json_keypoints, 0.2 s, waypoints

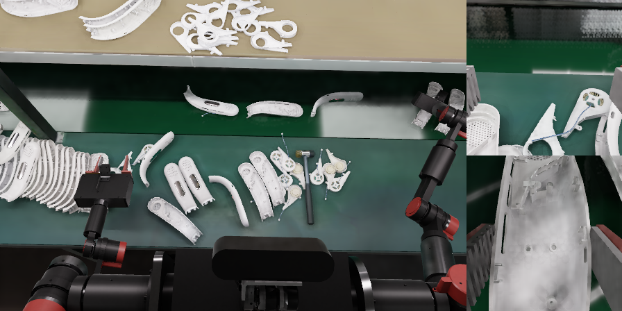R 656 -635 59, 56 -33 -76, -51 -86 0, 48. L 397 407 127, 94 1 -35, 2 -100 2, 70. Camera -23 56 1202, 38 -1 -92, 2 -100 1
{"right": {"points": [588.2, -595.3, 150.2, 673.2, -606.1, 59.6, 638.6, -664.3, 59.4]}, "left": {"points": [284.4, 405.9, 169.6, 397.5, 362.1, 128.1, 396.0, 452.0, 126.5]}}

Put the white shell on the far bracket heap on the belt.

{"right": {"points": [588.4, -595.6, 136.7, 662.0, -625.0, 45.9, 649.9, -645.4, 45.7]}, "left": {"points": [284.4, 405.9, 169.5, 397.5, 362.1, 128.0, 395.9, 452.1, 126.4]}}
